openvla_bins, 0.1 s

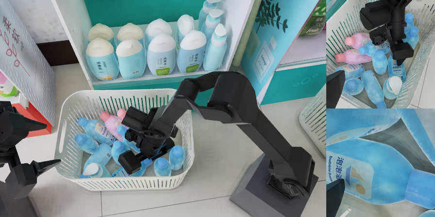R -69 179 857, -33 67 66, 69 -31 66, 86. L -241 75 561, 62 1 78, 49 77 -40, 86. Camera 887, 0 -46 -89

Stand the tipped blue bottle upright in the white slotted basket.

128 126 127 126 132 130 254 128 128 128 128 128 128 255
